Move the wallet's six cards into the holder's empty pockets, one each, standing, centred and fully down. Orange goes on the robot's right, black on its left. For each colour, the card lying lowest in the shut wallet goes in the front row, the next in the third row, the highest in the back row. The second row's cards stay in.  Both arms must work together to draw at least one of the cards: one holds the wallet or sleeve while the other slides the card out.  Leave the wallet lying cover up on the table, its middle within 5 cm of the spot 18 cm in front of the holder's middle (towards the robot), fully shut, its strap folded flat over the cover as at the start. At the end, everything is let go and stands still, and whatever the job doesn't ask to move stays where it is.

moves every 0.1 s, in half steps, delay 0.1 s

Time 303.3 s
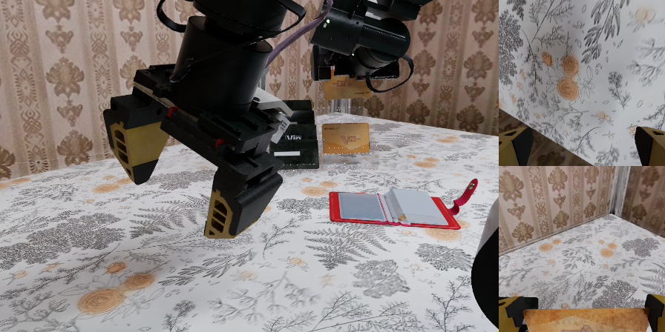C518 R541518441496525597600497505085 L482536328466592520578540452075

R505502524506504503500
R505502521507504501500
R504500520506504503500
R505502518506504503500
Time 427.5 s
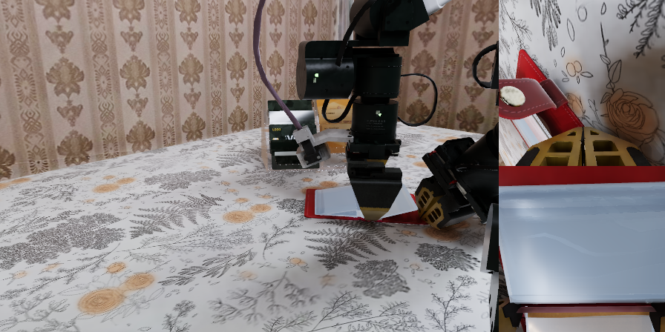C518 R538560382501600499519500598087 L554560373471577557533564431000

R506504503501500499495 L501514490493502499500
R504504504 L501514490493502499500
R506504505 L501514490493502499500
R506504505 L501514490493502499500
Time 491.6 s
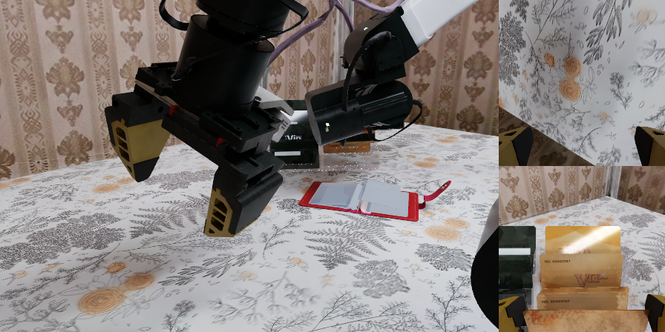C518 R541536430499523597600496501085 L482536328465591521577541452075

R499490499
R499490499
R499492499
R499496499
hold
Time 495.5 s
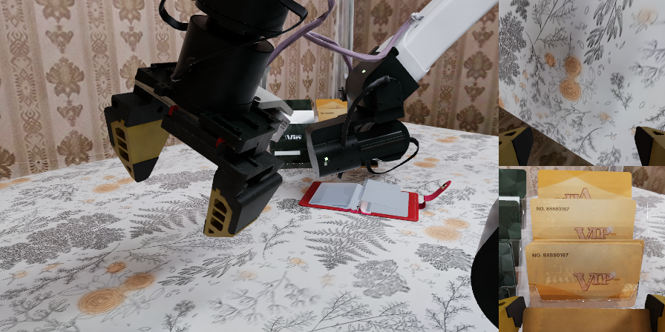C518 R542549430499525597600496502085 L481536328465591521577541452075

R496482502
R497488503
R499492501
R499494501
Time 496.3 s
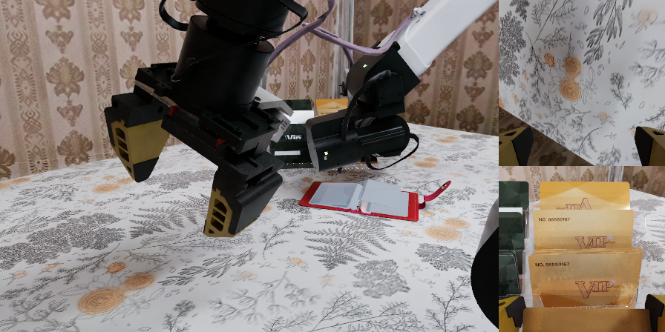C518 R541547430498524597600498502085 L481536328465591521577541452075

hold
hold
hold
hold
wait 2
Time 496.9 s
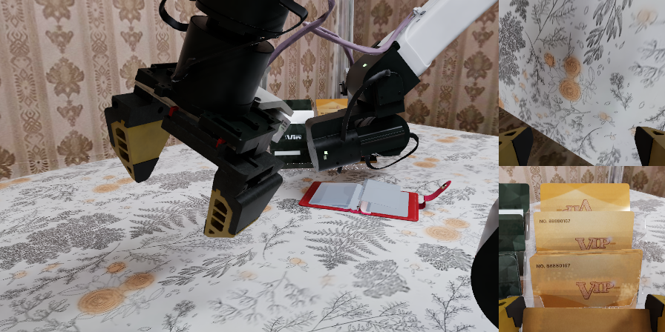C518 R541547430498523597600498502085 L482536328465591521577541452075

hold
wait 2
R501488496
R501472490
R501460484499498499500
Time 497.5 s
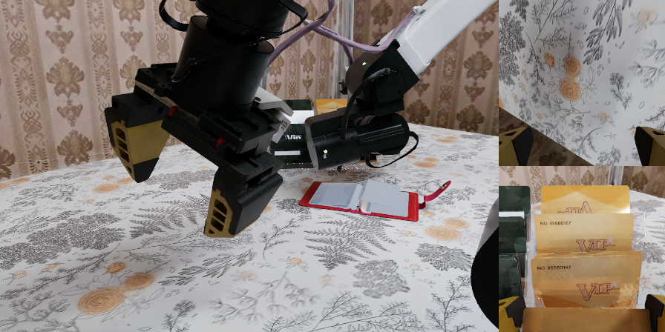C518 R541546430498523597600499502085 L482536328465591521577541452075

R501454479496498496500
R499456463484490491500
R494458442471484487500
R492472430461476480500
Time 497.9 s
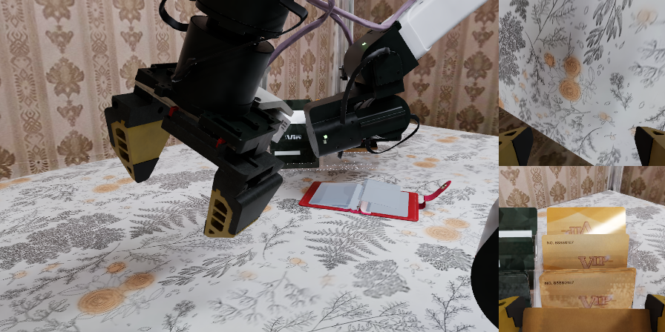C518 R540539428498525597600498503085 L482536328465591521577541452075

R492490427454472473500
R493516437452470469500
R492534444452470466500
R492544447452468466500
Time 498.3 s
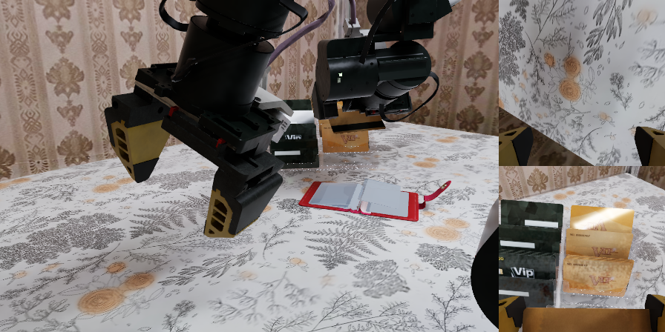C518 R539532420490540591599494513085 L482536328465591521577541452075

R489542444449466469500
R486538441448464471500 L539498523506502505489
R485534440448464474500 L580496547510504512489
R484532438447464475500 L611490565515506519482
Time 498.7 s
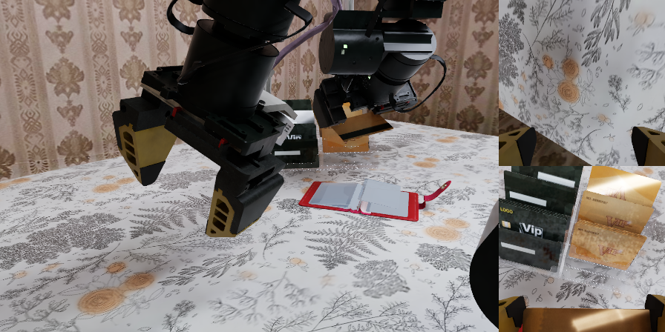C518 R538535414487562578594483529085 L485537330464591521576541450068

R479528437445464477500 L610478567521498525487
R476520434445464479500 L600476563524490525481
R479514437445464479500 L593482559524484525487
R485516440445464477500 L590480559526480524481
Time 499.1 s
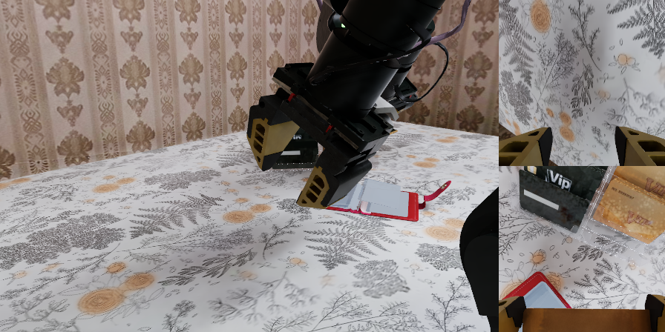C518 R536538406485579560587482545085 L507537343460586533563552442043

R489520441447464475500 L586478561528478526488
R489524438445464474500 L584476565528478526482
R491532437445462471500 L585466576533480526488
R494546439447462469500 L588456584539482525484
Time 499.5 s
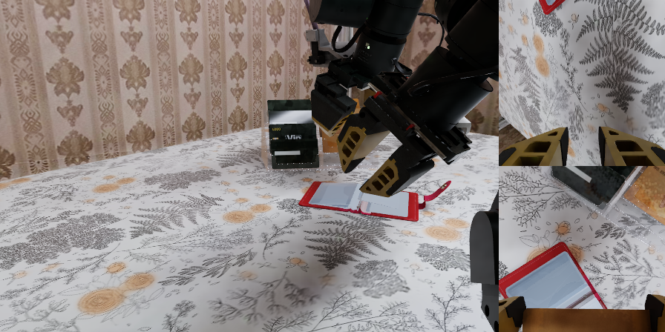C518 R534536401485590542580487558085 L524539351453580537555560442023

R498564441448462465500 L591452587541484524490
R504582449448462465500 L565458582535484519489
R505588456446462467500 L541466576527486515495
R506574464457470473500 L510472566520488511500
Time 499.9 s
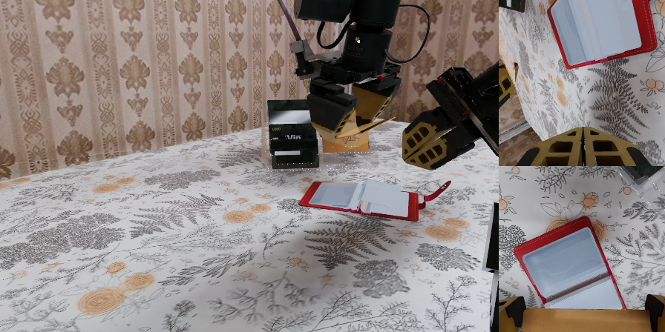C518 R533538396492598518569493572085 L543537365444568547547573451000

R503556467468478484500 L500476565516492509500
R499540466478482491500 L493480570513494507500
R496532469483486495500 L489482574512494505500
R498532473484488494500 L489484577509496505500
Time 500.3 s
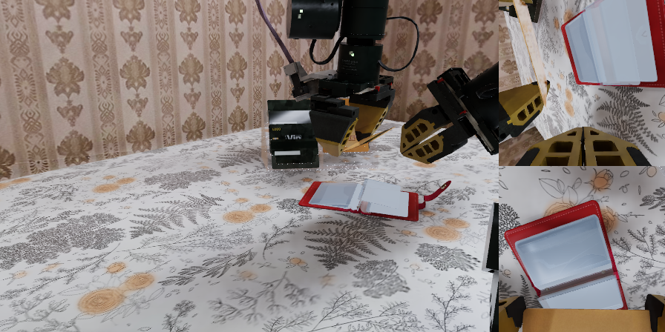C518 R534542395498600508564496576085 L545538372441565548547576455000

R496532475486490495500 L490486578509498505500
R496530477488492495500 L492484558506500505500
R495524485491496497500 L493480540506500505500
R494512492 L495478523504500504500
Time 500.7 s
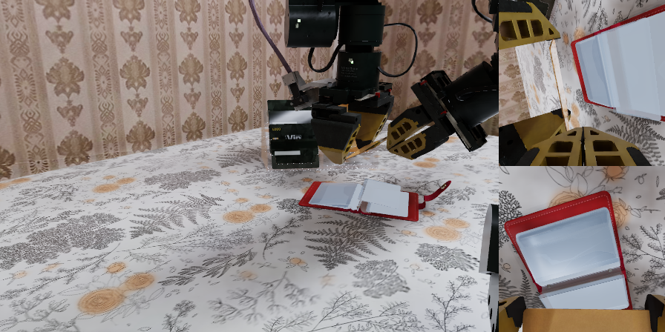C518 R534545393501600503561497579085 L544539381440564548548577457000

R493502496 L494478519504500504500
R493498499 L494480519504500504500
R493500502 L495480517504500504500
R496500502 L495482514504498504500
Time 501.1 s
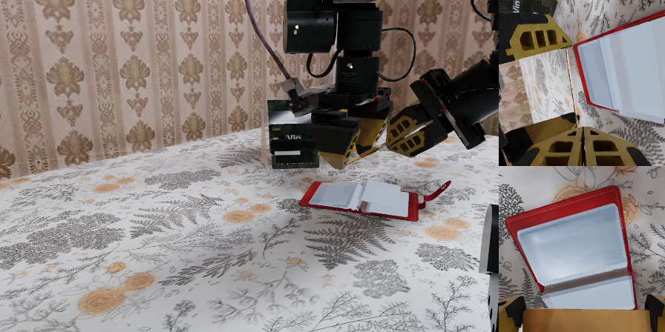C518 R534546392501600501561499579085 L544538382440563549547577457000

L495488509
L494496503
L496502499
R503500503
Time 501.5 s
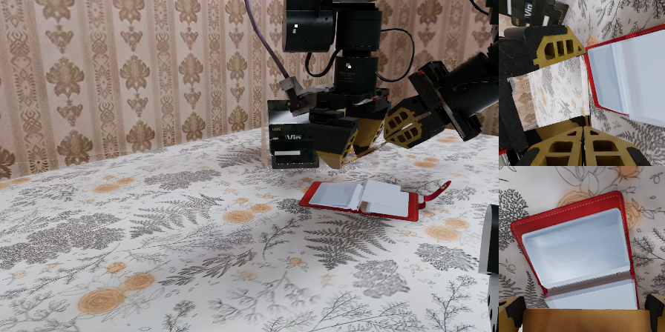C518 R533546392500600500561500579085 L543536384439562550546579459000

R504500501
R504500501
hold
R504500501
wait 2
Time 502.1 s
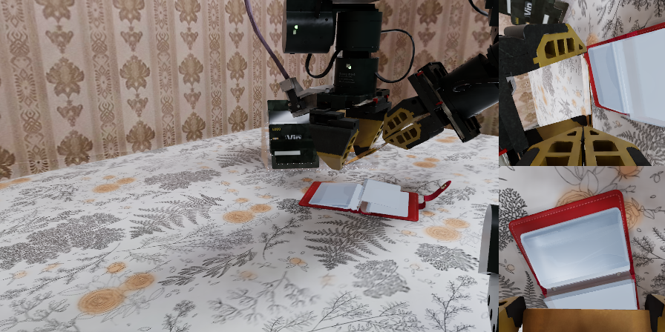C518 R533547392500600500561500579085 L543536384439561550546579459000

hold
R500496500
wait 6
L493506502
L489510506
L486516506
L486520509
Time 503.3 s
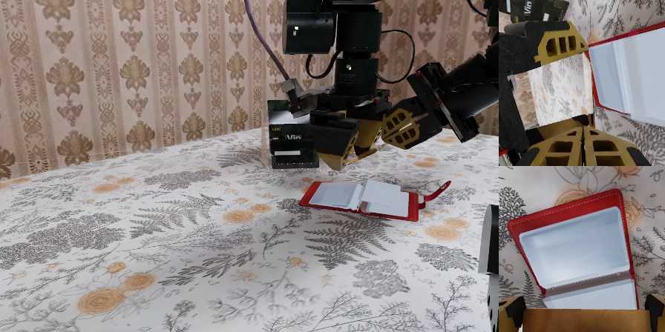C518 R533547392500600501561499579085 L542536384438561549546579459000

L493524507
L496530504
L499536499
L497538497
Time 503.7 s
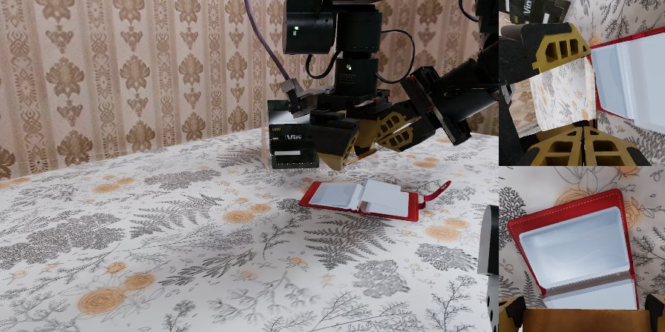C518 R533547392500600501561499579085 L541538386438561549546579460000

L498536496
L498538493
L498538493
L498542490
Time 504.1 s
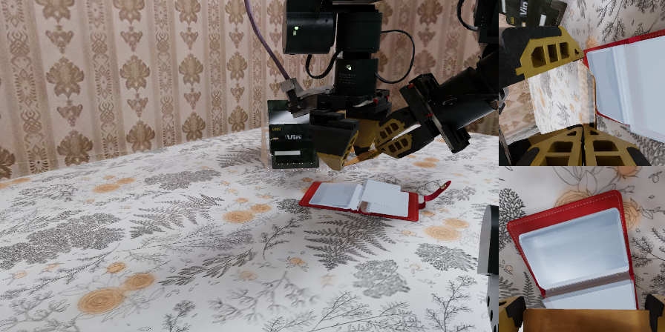C518 R533547392500600501561499579085 L541540386438560550546580461000

L500546489496504499500
L501546487494504497500
L500540489493504499500
L500534489493504499500
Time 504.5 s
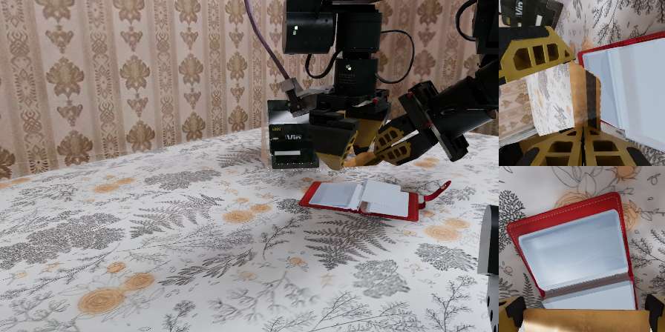C518 R533547392500600502561499579085 L541542386438560551546580462000

L500528489493504499500
L500526489493504499500
L500526489493504499500
L500526489493504499500
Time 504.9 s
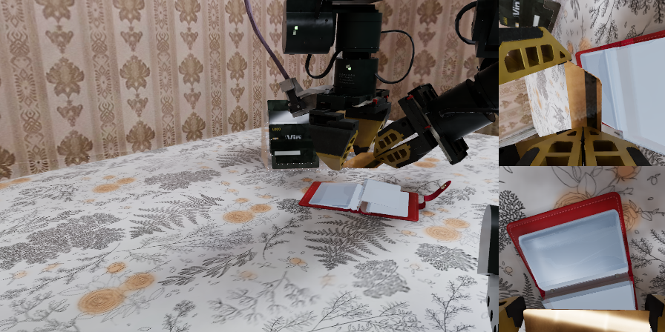C518 R533547392500600502561499579085 L541543386438560550546580462000

L500524489493504499500
L501518490494502497500
L503512494
L503506497
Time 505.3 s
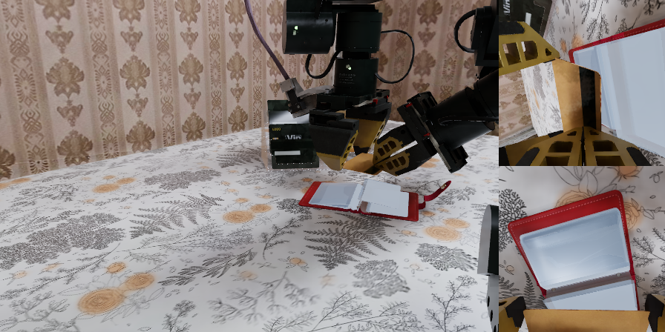C518 R533547392500600501561499579085 L541545385438560550545580460000

L501504499
hold
hold
hold
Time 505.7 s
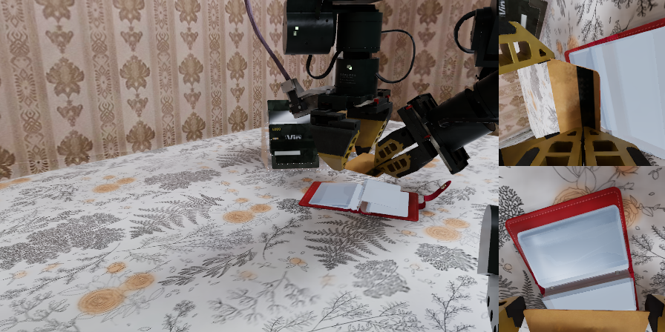C518 R534547392501600501561499579085 L541546385439562550546579459000

R496498502
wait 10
L518492484
L536484470
L532476451501504501500
L525466438503508503500
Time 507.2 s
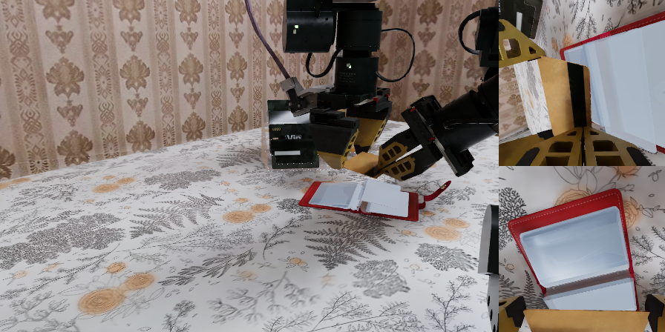C518 R533546392500600501561499579085 L542547384439563549547578459000

L487454423507514501500
R503504500 L463442414511518500500
R501486501513508504500 L450440416511522497500
R501470501524516512500 L452446425508526494500
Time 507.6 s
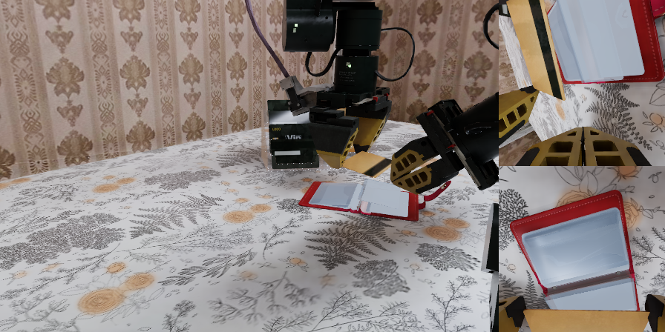C518 R533546392500600501561500579085 L540545367442564551542577452000

R503456508537524518500 L451454447501516484514
R503448514546530524500 L445464460495506476509
R503458530548532525500 L439472471483494468515
R500474544549536526500 L434484466473488461508
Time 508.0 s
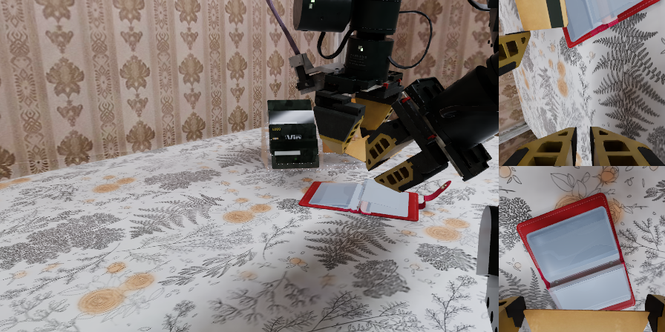C518 R534540391495599513566494575085 L531539357448567553546574452011

R504490558549536524500 L436486466467484456516
R504494564550536525500 L443472477471484452511
R501492564552536529500 L447468486474486449515
R501486564552534532500 L447476486471488446510
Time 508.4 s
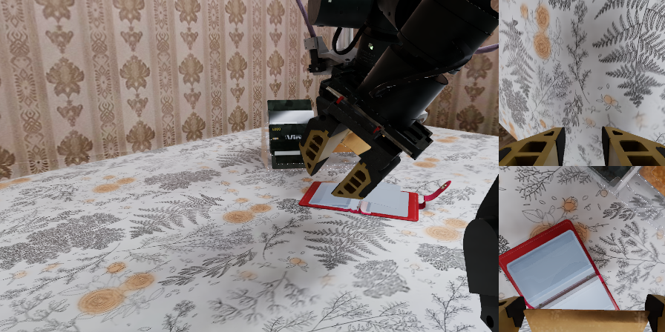C518 R536537397489592537578485561085 L514539349457585529571552454030

R501482564554534533500 L453484495470492445519
R501480564554534533500 L461482504474496443514
R501478564554534533500 L467482518475500441522
R505478562554532533500 L465480523477500440515
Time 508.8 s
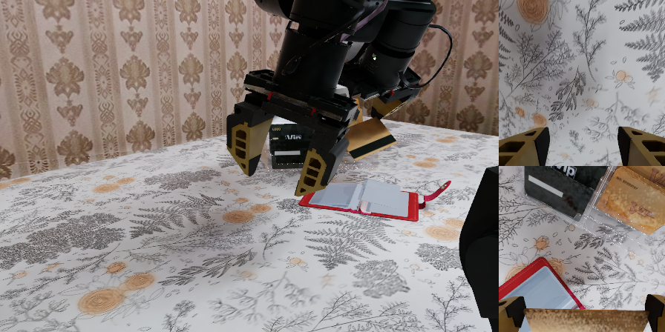C518 R537536405487581558587482546085 L502538348478597508588523459054

R508478562555532532500 L467480524477498440522
R511478562555532532500 L467480521476496437514
R509476561555532532500 L492478509484502452507
R514484562556532530500 L514478499492506468500
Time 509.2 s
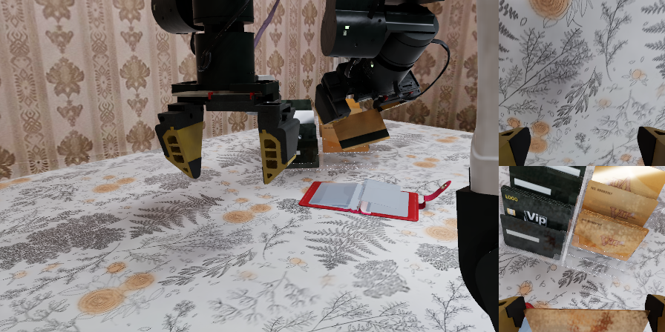C518 R538533413487565575595486529085 L491539353505600495594494465079

R516494562556530525500 L534474490496508480500
R521508560554528518500 L528472496501508487500
R522528561548524507500 L519474504504508493500
R522536567543522504500 L514476508505508494500
